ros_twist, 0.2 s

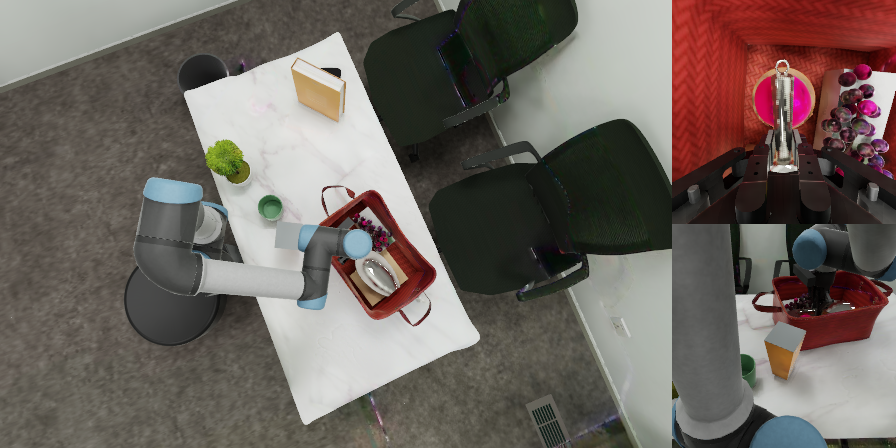R 466 -147 119, 0 0 -100, 95 31 0, 18. Camera 383 -184 1508, 5 10 -99, 90 -43 0

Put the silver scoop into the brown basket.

twist: {linear: {x: 0.000, y: 0.000, z: 0.003}, angular: {x: 0.00, y: 0.00, z: 0.00}}
gripper: {position: 0.036}
